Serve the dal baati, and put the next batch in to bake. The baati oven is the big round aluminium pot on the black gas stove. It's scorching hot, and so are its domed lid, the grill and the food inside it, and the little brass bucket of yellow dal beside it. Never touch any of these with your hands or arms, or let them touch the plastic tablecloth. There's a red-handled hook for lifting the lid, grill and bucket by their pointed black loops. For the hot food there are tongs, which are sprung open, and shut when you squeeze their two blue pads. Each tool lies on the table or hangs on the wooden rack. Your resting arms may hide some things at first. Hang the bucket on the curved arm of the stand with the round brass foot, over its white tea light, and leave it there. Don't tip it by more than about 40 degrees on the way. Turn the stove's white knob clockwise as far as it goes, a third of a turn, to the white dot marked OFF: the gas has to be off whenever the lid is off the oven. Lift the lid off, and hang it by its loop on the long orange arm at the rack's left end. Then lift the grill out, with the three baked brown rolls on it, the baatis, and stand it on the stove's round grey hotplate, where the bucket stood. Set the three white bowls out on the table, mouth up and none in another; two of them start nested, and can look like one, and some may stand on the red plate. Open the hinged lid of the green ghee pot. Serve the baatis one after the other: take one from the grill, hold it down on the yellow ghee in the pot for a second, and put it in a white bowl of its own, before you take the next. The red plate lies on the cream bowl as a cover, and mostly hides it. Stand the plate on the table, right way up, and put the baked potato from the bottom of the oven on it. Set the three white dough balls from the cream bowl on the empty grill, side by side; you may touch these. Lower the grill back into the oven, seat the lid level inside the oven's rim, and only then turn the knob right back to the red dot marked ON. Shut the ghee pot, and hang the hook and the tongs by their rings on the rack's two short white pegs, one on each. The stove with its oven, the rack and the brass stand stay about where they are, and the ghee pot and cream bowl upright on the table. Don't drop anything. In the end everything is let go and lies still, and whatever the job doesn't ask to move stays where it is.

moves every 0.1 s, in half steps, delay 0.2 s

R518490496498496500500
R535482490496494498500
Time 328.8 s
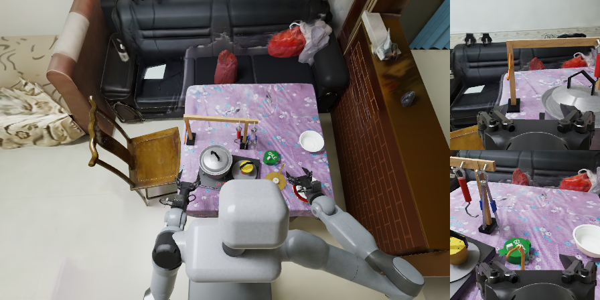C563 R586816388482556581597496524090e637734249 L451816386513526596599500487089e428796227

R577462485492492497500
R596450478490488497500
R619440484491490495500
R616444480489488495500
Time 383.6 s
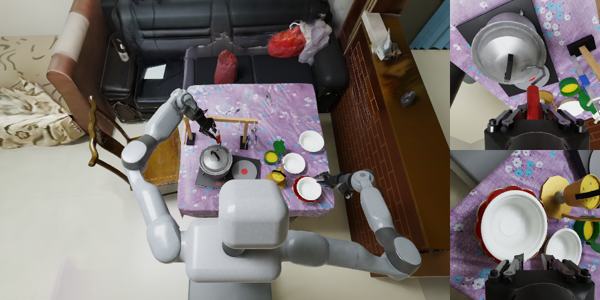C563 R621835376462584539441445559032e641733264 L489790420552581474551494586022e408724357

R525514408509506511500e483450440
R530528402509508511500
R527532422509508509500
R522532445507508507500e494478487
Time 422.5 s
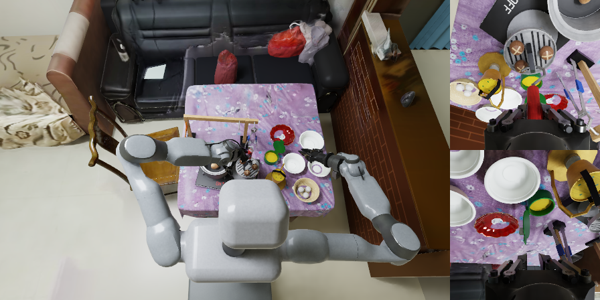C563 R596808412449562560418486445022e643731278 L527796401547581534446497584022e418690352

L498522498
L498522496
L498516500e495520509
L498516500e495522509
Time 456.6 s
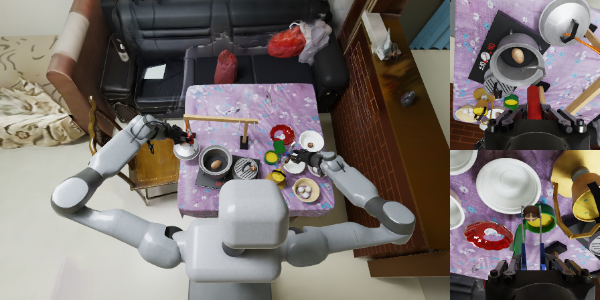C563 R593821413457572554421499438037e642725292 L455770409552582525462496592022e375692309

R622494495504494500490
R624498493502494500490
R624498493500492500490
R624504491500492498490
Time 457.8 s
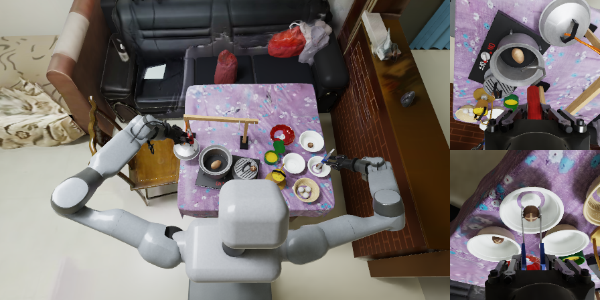C563 R636834408450571549430500429037e638724307 L455770409552582525462496592022e375692309

R498502504500500500509
R498496504502500500505
R498494504
R498494502
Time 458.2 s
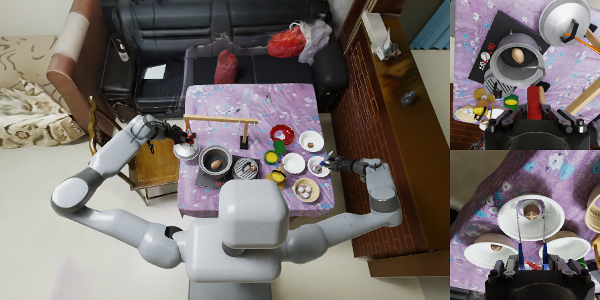C563 R636836409450572549430500429047e638725309 L455770409552582525462496592022e375692309

R500496502
R500496502
R500496502
R500496502
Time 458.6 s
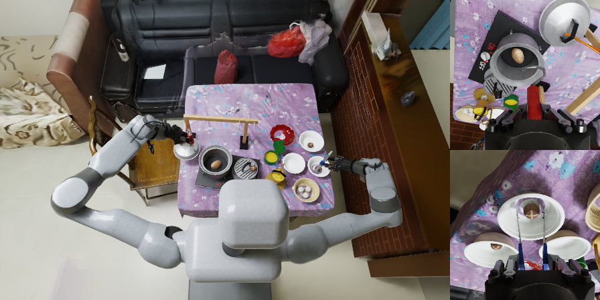C563 R636836409450572549430500429047e638725309 L455770409552582525462496592022e375692309

R500496502
R500496502
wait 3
R500480502
R500458502
R495434505
R491420505
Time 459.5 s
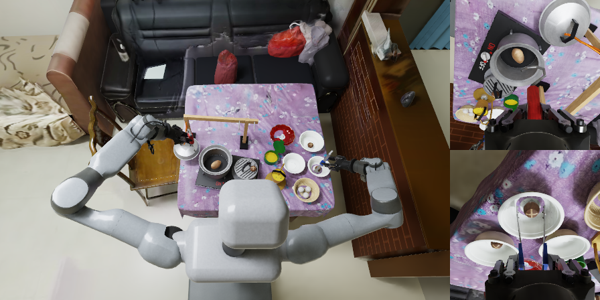C563 R636833408450572548430500429047e638724306 L455770409552582525462496592022e375692309

R446430519502494502500
R405446528504490503500
R375458529502484504500
R372466526502484502500
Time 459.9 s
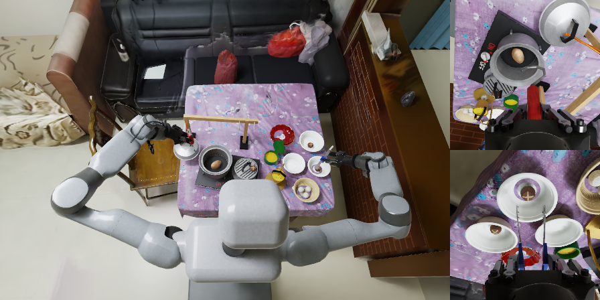C563 R627821411449572547432500426047e640721300 L455770409552582525462496592022e375692309

R370468526502484500500
R368466524500484500500
R369466520500484500500
R367466514500482500500
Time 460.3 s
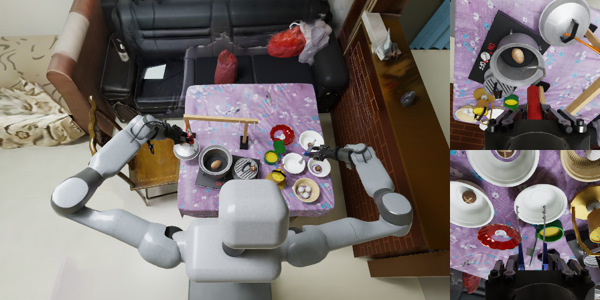C563 R602815415444572542440500420047e639717302 L455770409552582525462496592022e375692309

R367472500500482500500
R368474492500482500500
R368478476500480502500
R371480465500480500500
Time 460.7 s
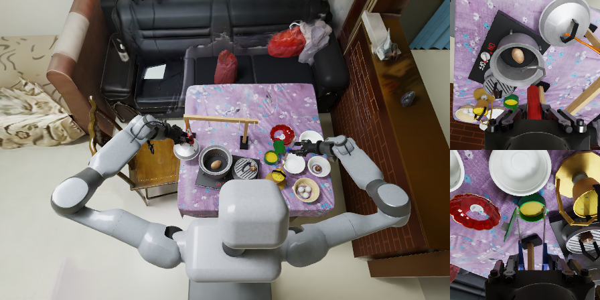C563 R577810416440572535449500414047e636712308 L455770409552582525462496592022e375692309

R373486453500480500500
R375484449500480500500
R385488446498482500500
R389488447500482500500
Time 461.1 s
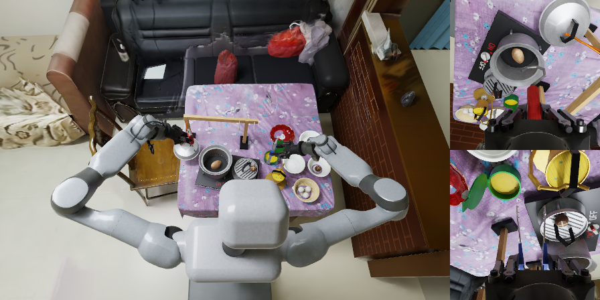C563 R552807408436572528460500408047e634708313 L455770409552582525462496592022e375692309

R416492458500486500500
R440496467498490500500
R470500484
R487500492
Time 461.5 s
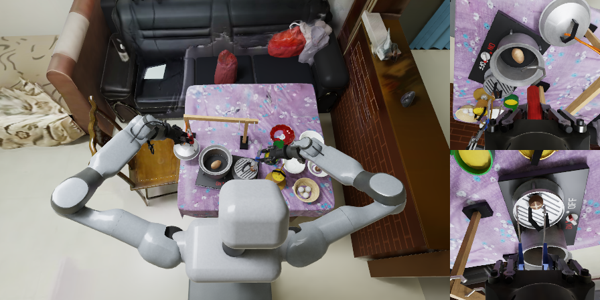C563 R535805400434572522469500405047e631706316 L455770409552582525462496592022e375692309

hold
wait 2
R500516498
R500530498498498498500
R502542496
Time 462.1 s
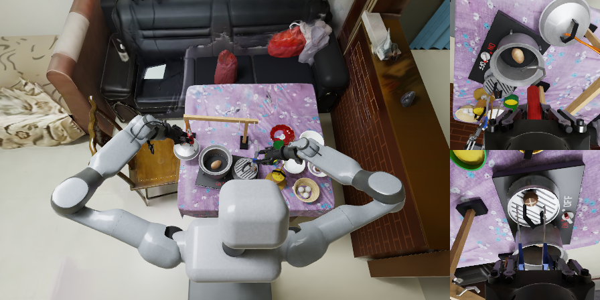C563 R533806399433571521470500405047e630705318 L455770409552582525462496592022e375692309

R502548498
R504544498
R504536498
R502520498
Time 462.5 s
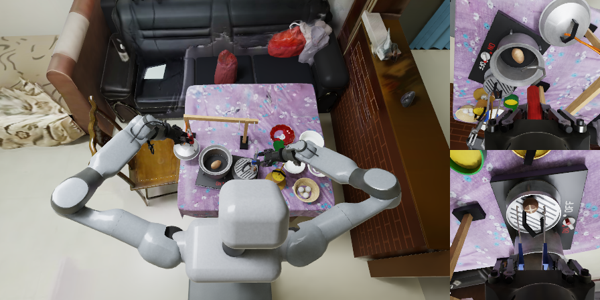C563 R533814399433572520471499404047e629707321 L455770409552582525462496592022e375692309

R502510498
R502502500500498500482
R502502500500498500482
R502502500500500498487
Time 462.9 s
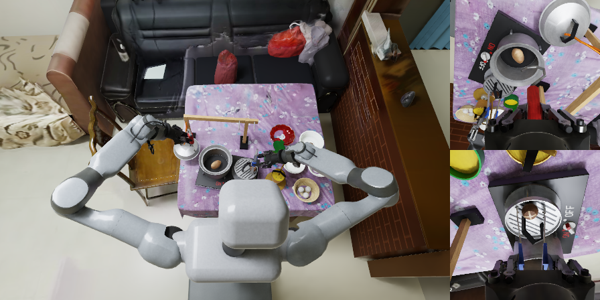C563 R533816398433572519471499404042e628707322 L455770409552582525462496592022e375692309

R502502500500500498492
R502502500500500500492
R502502500500500500492
hold
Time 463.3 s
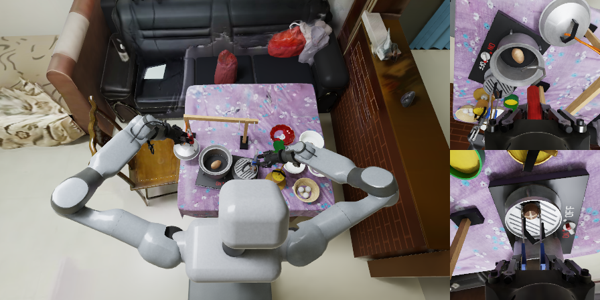C563 R533816399434572519471499404037e629707322 L455770409552582525462496592022e375692309

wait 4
R505484495
R507466491
R527458511
R550462530
R572490560502498500490
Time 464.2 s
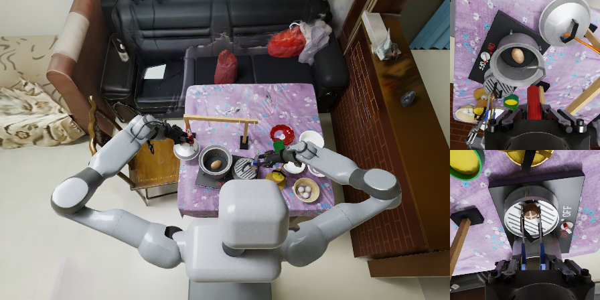C563 R535811397434573518472498404038e629706320 L455770409552582525462496592022e375692309

R575514571
R574540578502498498490
R566548577
R561550573500498498490
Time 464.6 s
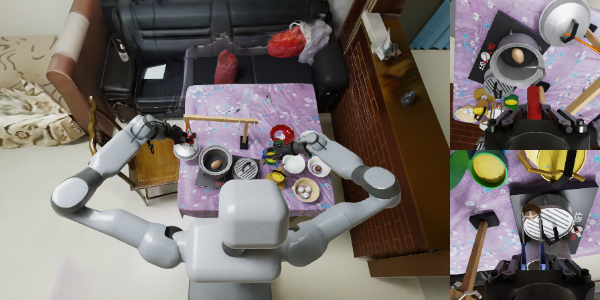C563 R550812410433572518474500403038e627708324 L455770409552582525462496592022e375692309

R559548569
R545538555498498498490
R533530542
R513514523
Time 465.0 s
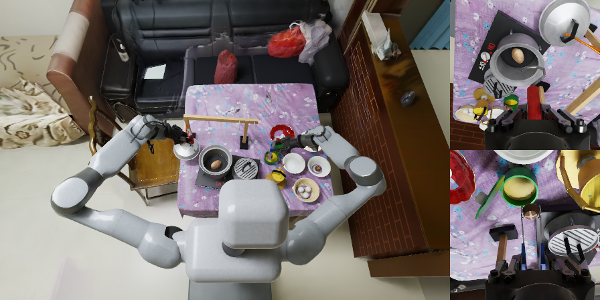C563 R562821423433572516475499403038e622713334 L455770409552582525462496592022e375692309

R501504508
R494498503
R494496503
R494496503
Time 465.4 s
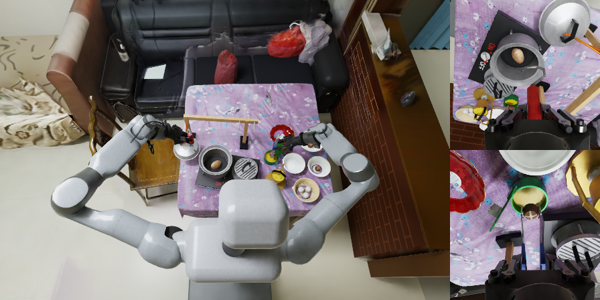C563 R564823426433573516476499403037e619715338 L455770409552582525462496592022e375692309

R494496501
R494496501
R494496503
R494496503
R494496503
R494496503
R494496503
R494496503
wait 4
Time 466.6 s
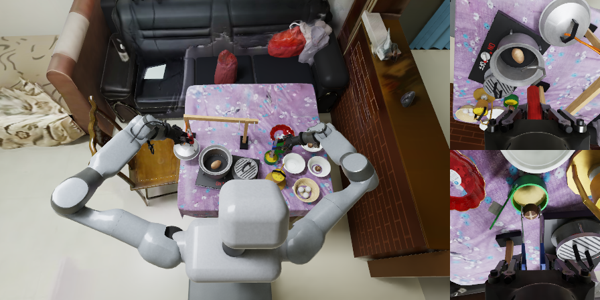C563 R564823426433573516476499403037e619716338 L455770409552582525462496592022e375692309

R500518498
R500538496
R501554494
R502556496
R500544498
R500530498
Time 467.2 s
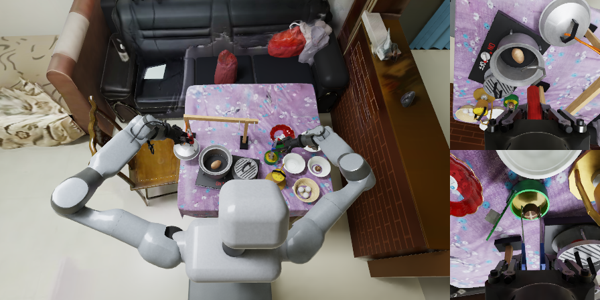C563 R564832425433572516476499403037e618720340 L455770409552582525462496592022e375692309

R500514500
R502508498
R504506498
R504506498
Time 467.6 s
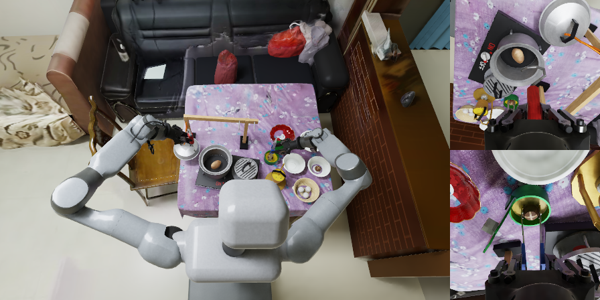C563 R563834426433572516476499403037e617722342 L455770409552582525462496592022e375692309

R504506498
R504506498
R504506498
R502506498
R502504498
R502504498
R502504498
R502504498
R502504498
R502502498
R502502498
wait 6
R502484498
R502468498
R506442499
R508420501
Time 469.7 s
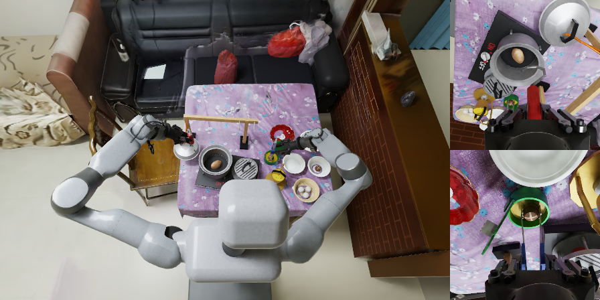C563 R564833424434574515476498403037e618720340 L455770409552582525462496592022e375692309

R544434485
R575456469
R601476466
R602480476
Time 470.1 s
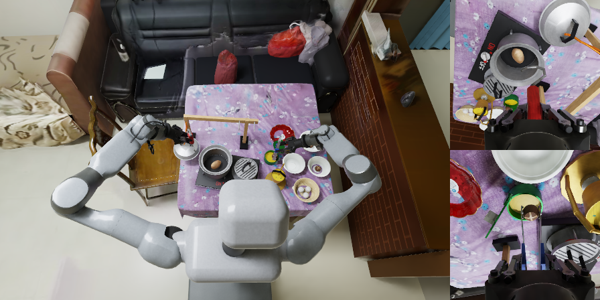C563 R575823418434573514477498403037e623715333 L455770409552582525462496592022e375692309

R605486485
R605492487
R568524496
R532552502
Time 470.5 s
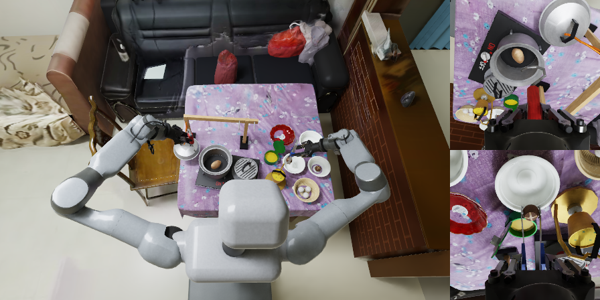C563 R595822414433573515476498403037e627718329 L455770409552582525462496592022e375692309

R504556502
R497548504
R493534509
R493524507e498530504
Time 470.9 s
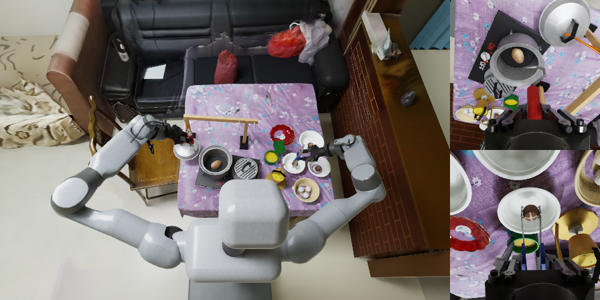C563 R598832413434573515476498403037e626723330 L455770409552582525462496592022e375692309

R493508509504500502514e502520498
R495496511504500503509
R497492508502500504505
R495492509
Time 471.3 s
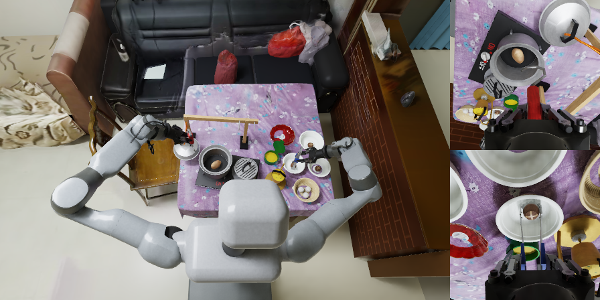C563 R598837413434573515476499403047e626727331 L455770409552582525462496592022e375692309

R493490509
R493490509
R493490509
R493490509
R493490509
R495494507
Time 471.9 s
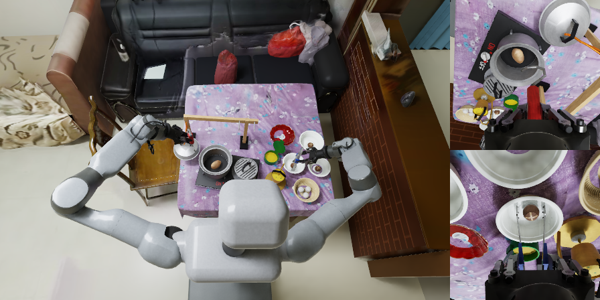C563 R598836413433573515476498403047e626727331 L455770409552582525462496592022e375692309

R497496504
R498498502
hold
hold
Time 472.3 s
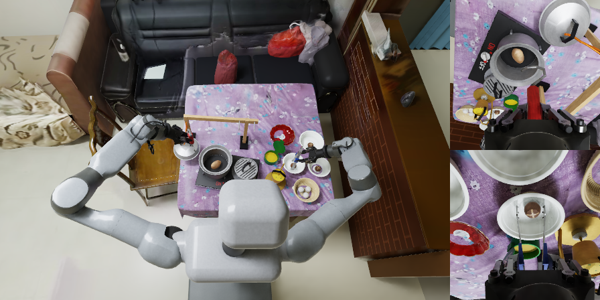C563 R598836414433572516476499403047e626726331 L455770409552582525462496592022e375692309

hold
R498478502
R498458502
R500438502
R500428500
R457434507502490500500
R415448512502480500500
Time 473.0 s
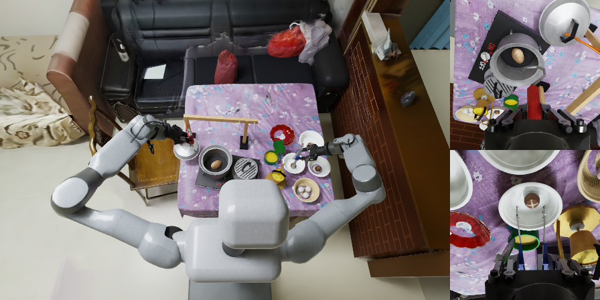C563 R597825414433572516476499403047e627722330 L455770409552582525462496592022e375692309

R383458512500474500500
R377460513500476500500
R376462511500478500500
R376460509500478500500
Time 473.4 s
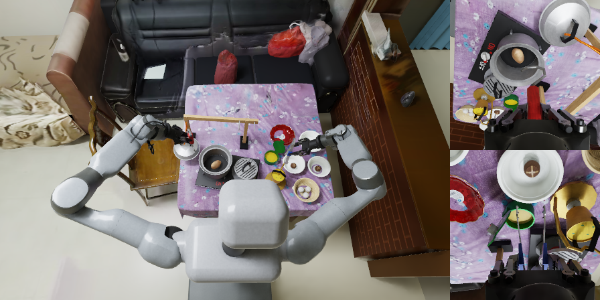C563 R577816416431572506490499401047e623716333 L455770409552582525462496592022e375692309

R376460505500480500500
R375458503502482500500
R377458501502482500500
R377458499500480500500
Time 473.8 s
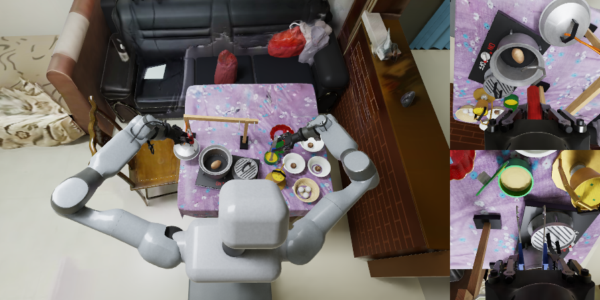C563 R553809417431572497503499400047e616711340 L455770409552582525462496592022e375692309

R376460495500480500500
R376460491500478500500
R376462489500478500500
R376464487500476500500
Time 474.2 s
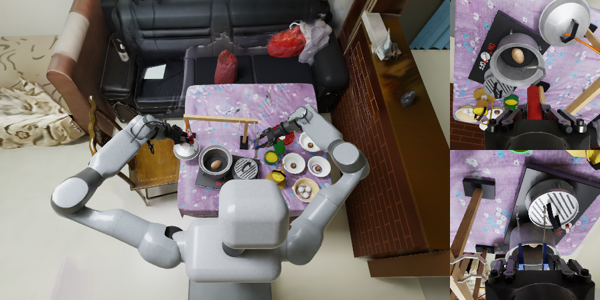C563 R529801416432572488516499401047e606706347 L455770409552582525462496592022e375692309

R375480483500476500500
R373494481502476500500
R378524475500476498500
R382544472500476498500
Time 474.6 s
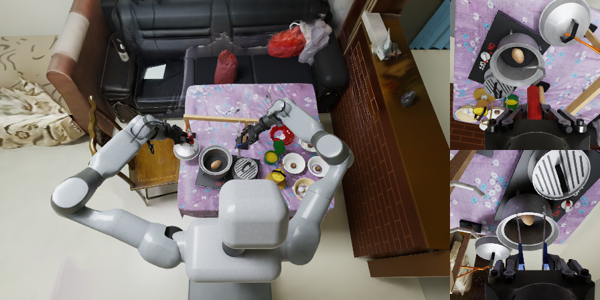C563 R502796413435572476534500406047e589706356 L455770409552582525462496592022e375692309

R400564472498480498500
R412574474498482500500
R439564481500488500500
R458550485500492498500
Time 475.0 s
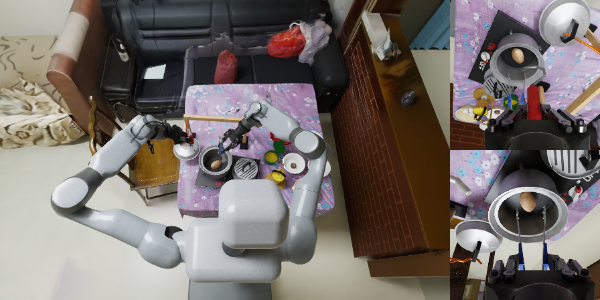C563 R483808408439572468546499411047e576712363 L455770409552582525462496592022e375692309

R481524494
R492510499
hold
hold
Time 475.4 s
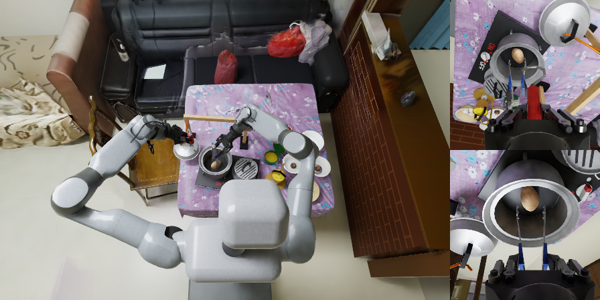C563 R479812407440572466548499412047e570716365 L455770409552582525462496592022e375692309

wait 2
R502516496500498500500
R499532494500496502500
R500546496
R502552498
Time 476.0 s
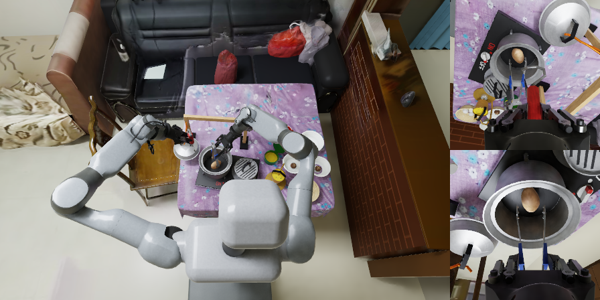C563 R479815406440572465549500413047e569718365 L455770409552582525462496592022e375692309

R502544500
R502534500e498534502
R500518500e502524502
R498504500
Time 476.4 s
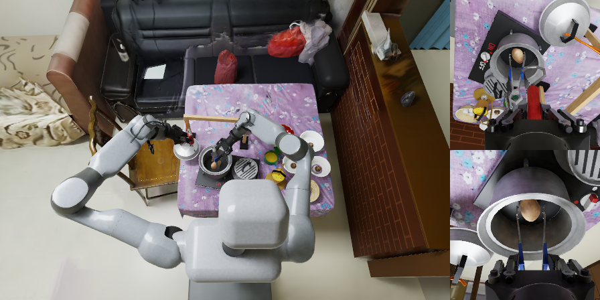C563 R479824406440572465550499413047e568724366 L455770409552582525462496592022e375692309

R502500502498500500482
R502500502500500498482
R500500502500500500487
R500500500500500500490
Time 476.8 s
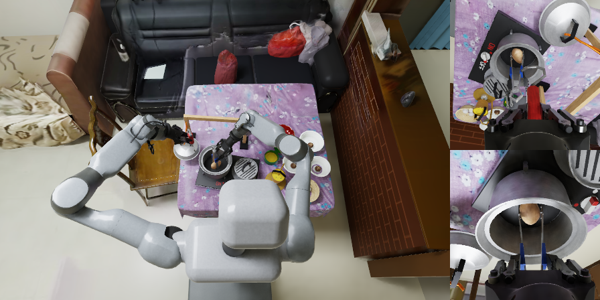C563 R479824406440572465550499413040e568725366 L455770409552582525462496592022e375692309

R500500502500500500490
R500500500500502500490
hold
hold
